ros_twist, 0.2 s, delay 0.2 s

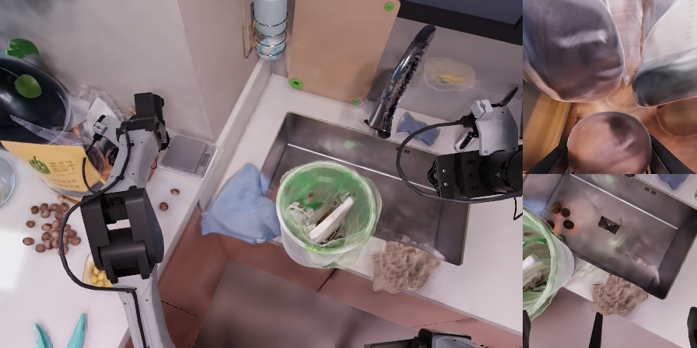R 283 -295 315, 45 -1 -89, 2 -100 2, 98. L 528 391 82, 21 73 -65, 92 -38 -13, 43. Camera 54 56 842, 45 -3 -89, -10 -99 -2

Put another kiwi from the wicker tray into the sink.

right_twist: {linear: {x: 0.000, y: 0.000, z: 0.000}, angular: {x: 0.00, y: 0.00, z: 0.00}}
right_gripper: {position: 0.098}
left_twist: {linear: {x: -0.007, y: -0.103, z: 0.013}, angular: {x: 0.02, y: 0.03, z: -0.21}}
left_gripper: {position: 0.040}
